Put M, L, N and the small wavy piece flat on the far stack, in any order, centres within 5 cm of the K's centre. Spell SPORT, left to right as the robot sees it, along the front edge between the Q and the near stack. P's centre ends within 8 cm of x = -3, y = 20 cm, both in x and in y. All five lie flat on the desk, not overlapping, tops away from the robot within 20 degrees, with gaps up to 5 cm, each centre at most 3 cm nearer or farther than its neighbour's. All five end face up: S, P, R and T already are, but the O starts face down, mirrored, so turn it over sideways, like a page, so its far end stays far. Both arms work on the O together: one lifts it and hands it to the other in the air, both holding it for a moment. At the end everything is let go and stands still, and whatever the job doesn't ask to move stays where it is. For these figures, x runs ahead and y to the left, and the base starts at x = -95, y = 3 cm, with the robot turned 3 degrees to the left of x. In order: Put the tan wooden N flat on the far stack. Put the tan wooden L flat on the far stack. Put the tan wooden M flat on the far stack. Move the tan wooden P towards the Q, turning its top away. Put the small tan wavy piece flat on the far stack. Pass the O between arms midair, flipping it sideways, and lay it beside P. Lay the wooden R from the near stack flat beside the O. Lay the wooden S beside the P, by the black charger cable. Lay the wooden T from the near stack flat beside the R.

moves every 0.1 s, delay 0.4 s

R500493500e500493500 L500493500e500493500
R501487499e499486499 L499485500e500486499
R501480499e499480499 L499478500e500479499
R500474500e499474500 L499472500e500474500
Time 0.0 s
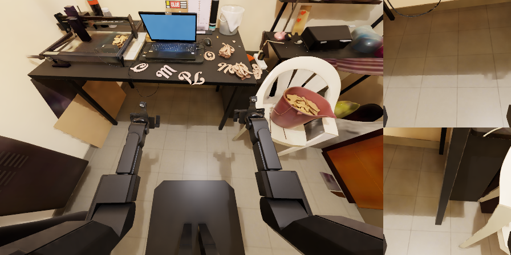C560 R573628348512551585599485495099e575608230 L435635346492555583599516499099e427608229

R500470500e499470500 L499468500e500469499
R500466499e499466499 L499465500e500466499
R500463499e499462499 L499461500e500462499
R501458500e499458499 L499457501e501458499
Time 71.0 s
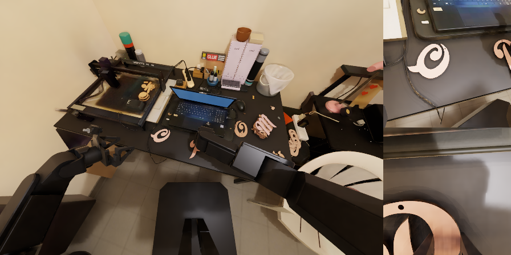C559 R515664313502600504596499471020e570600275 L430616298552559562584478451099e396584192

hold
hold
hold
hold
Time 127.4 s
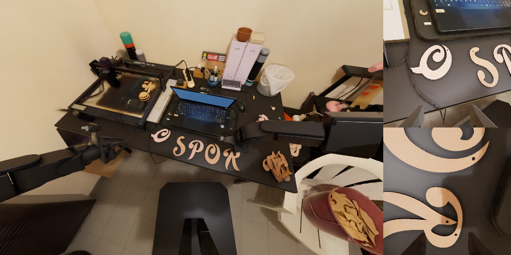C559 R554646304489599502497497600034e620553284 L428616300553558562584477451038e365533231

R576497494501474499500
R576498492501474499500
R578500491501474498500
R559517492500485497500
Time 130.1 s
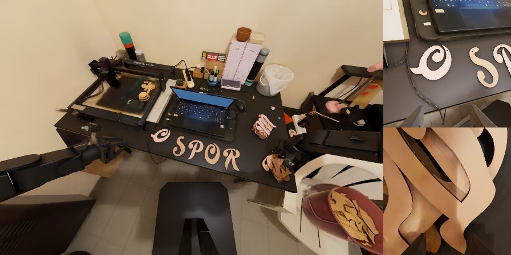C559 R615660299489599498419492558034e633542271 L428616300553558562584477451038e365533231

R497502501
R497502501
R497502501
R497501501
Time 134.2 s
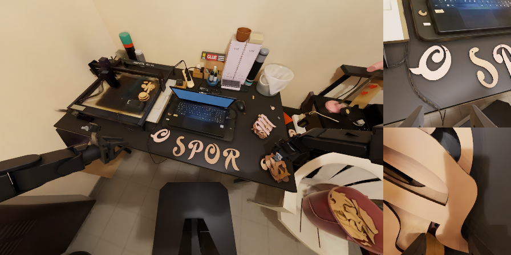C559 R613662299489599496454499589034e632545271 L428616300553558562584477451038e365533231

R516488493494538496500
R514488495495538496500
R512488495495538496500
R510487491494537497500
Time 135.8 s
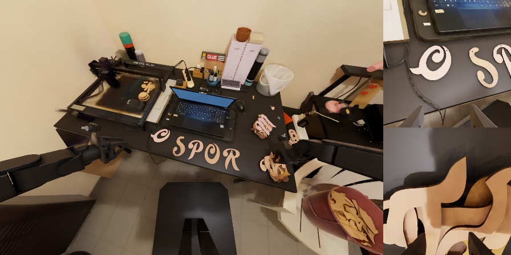C559 R612658290486598489599515508034e639547254 L428616300553558562584477451038e365533231

R505498499
R505498499
R504498500
R503498500
R503498501
R503498501
R503498501
R503498500
R502498500
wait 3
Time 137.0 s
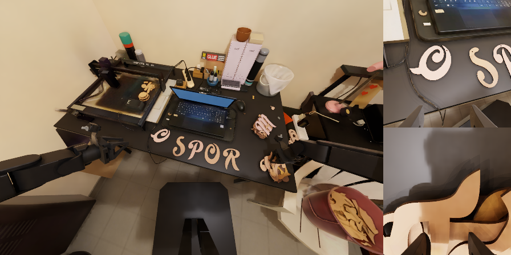C559 R610660290485598490598516508034e638549255 L428616300553558562584477451038e365533231

R498500499501501499500
R498500498502502498500
R493498496504502499500
R491499492505502499500
R490499489504502499500
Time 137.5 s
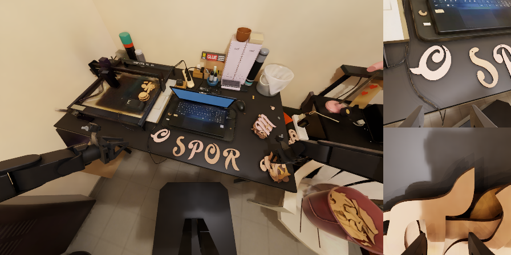C559 R611660290486599491599515508034e639549254 L428616300553558562584477451038e365533231

R491499492503501500500
R492499495
R496499497
R498499498
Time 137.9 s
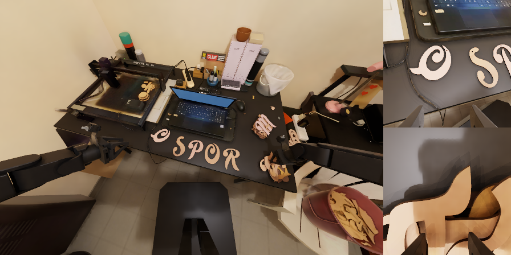C559 R611660290490599498599510504034e639548253 L428616300553558562584477451038e365533231

R498499499
R498499499
R498499499
hold
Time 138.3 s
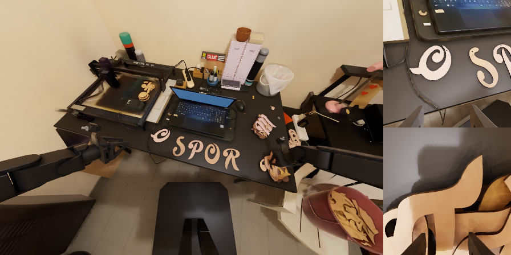C559 R609660288490599500599510504034e639548252 L428616300553558562584477451038e365533231

hold
hold
hold
R500501501
R500503501
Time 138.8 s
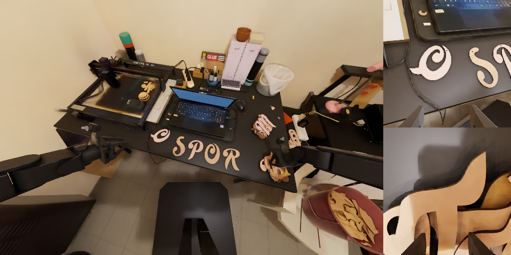C559 R609660288489599500599511504034e639548252 L428616300553558562584477451038e365533231

R500505501
R499506501
R500507501
R498507501
R496507501
R495506501
R494505501
R494505501
R494505501
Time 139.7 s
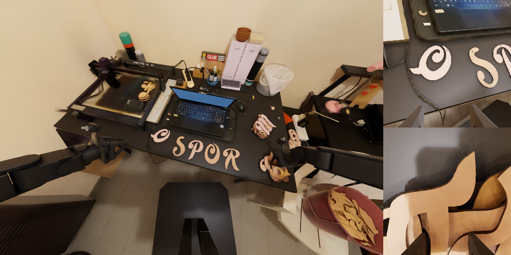C559 R610660288490600500599510504034e639548252 L428616300553558562584477451038e365533231

R494504501
R495504501
R495504501
R495504501
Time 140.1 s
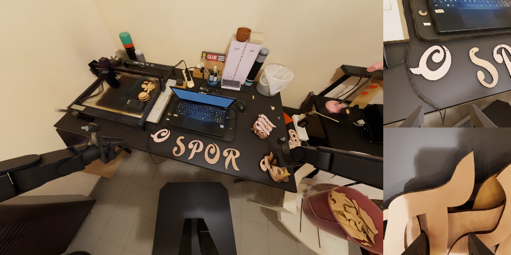C559 R610661288490600500599510503034e639549252 L428616300553558562584477451038e365533231

R495504501
R495504501
R495504501
R495504501
R495504501
R495504501
R494504501
R494505501
R493506501
R493507501
R492508500
R492508500
R492508500
R492508500
R492508500
R492508500
R492508500
R492508500
R492508500
R492508500
R492508500
R492508500
R492508500
R492508500
R492508500
R489501500499502501500
R486494501499505501500
R478479502498510504500
R471465503498512506500
R473479505500508504500
R480499504501504502500
R487514503
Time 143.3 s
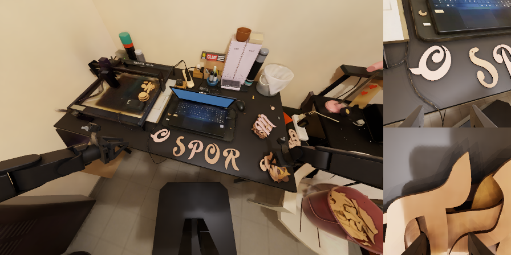C559 R609660288491600499600509496034e639549252 L428616300553558562584477451038e365533231

R487518503
R497513499
R503505498
R502501499
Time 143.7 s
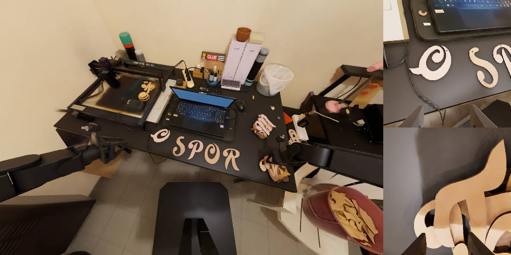C559 R600655289488599500598512486034e639549252 L428616300553558562584477451038e365533231

hold
hold
R502501498500501499500
R504501498500501498500
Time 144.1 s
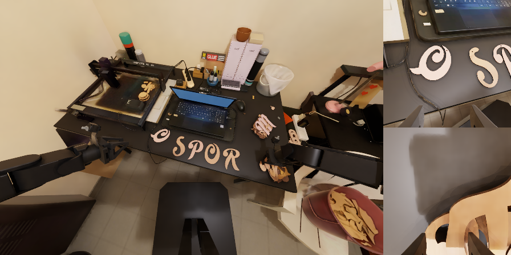C559 R598659289487599500598513486034e638553253 L428616300553558562584477451038e365533231

R503501497500501497500
R504501497
R500501497
R500500498
hold
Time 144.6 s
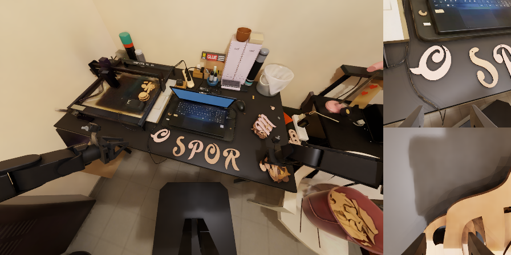C559 R599659290488599501598512485034e638553253 L428616300553558562584477451038e365533231

hold
R499493498500499499500
R499487498
R497490499
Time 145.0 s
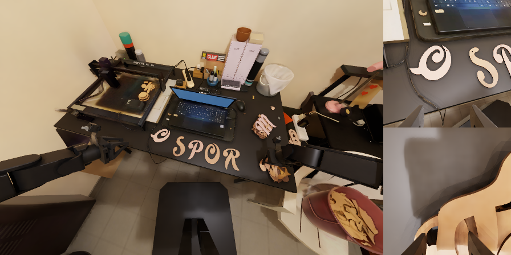C559 R600660289490599501598510484034e638553253 L428616300553558562584477451038e365533231

R502496500
R505499500
R505498500
R504498501
R504498501
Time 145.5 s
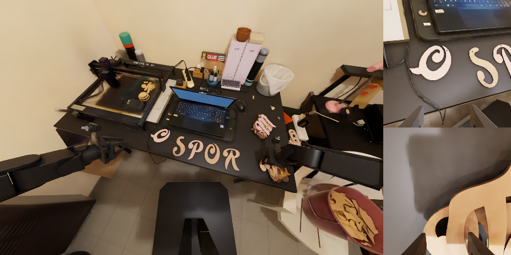C559 R598658288489599500598511485034e638552253 L428616300553558562584477451038e365533231

R504498501
R504498501
R504498500
R504498499
R504499499
R502499500
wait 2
R501502501
R502503502
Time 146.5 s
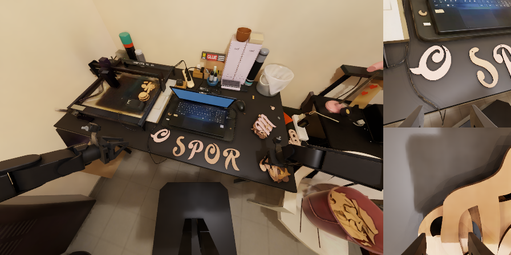C559 R599658288490599500598510485034e638552253 L428616300553558562584477451038e365533231

R502506502
R500508502
R499508502
R495508502
R492507502
R491505502
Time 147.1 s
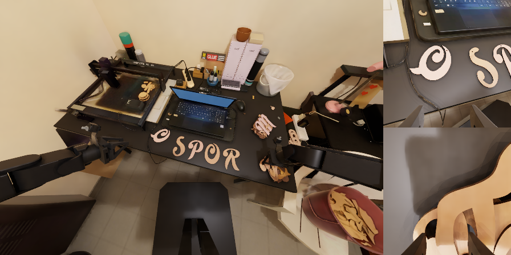C559 R601659288491600500598509485034e638552253 L428616300553558562584477451038e365533231

R492503502
R493503502
R493503502
R494502502
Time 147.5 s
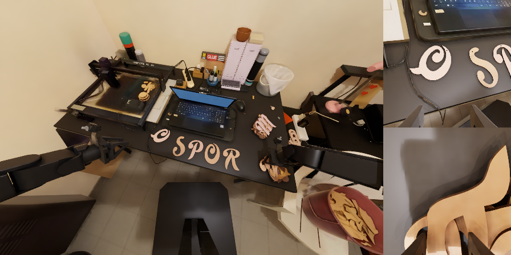C559 R602660289492600501598508484034e638553253 L428616300553558562584477451038e365533231

R496501501
R498501500
hold
hold
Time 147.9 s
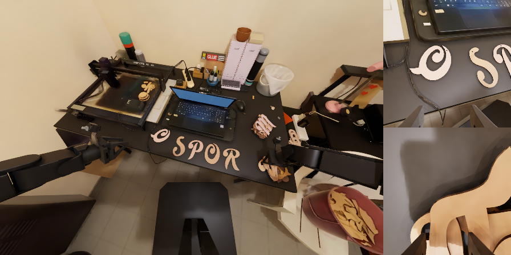C559 R601661289491600501598509485034e637553253 L428616300553558562584477451038e365533231

R499500501
R499499500
R498498500
R498497500
R497497500
R497497500
R498497500
R498497499
R498497499
R498497499
R498498500
R499498500
hold
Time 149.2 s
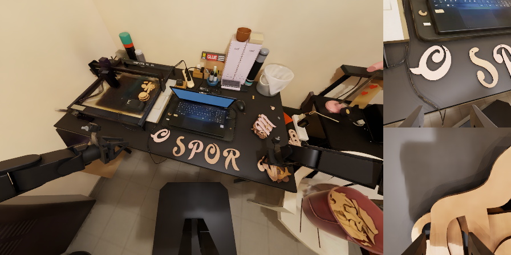C559 R600661289491600501598509485034e637554254 L428616300553558562584477451038e365533231

hold
hold
hold
hold
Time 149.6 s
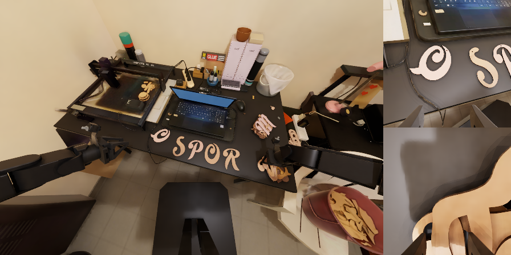C559 R600661289490600500598510485034e637554254 L428616300553558562584477451038e365533231

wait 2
R500497498500495497494
R499494495500490495494
R494491491498484493500
R496487490498479490500
R494494492499486494500
R495503491499494498500
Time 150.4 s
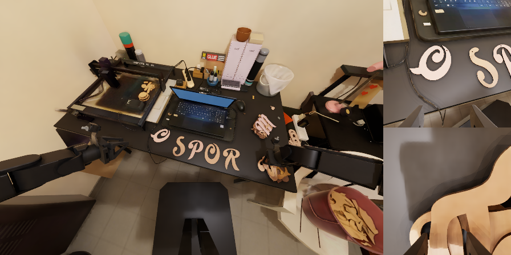C559 R600660288493600500599507490029e637554254 L428616300553558562584477451038e365533231

R500505494
R501503497
R500502499
R500502499
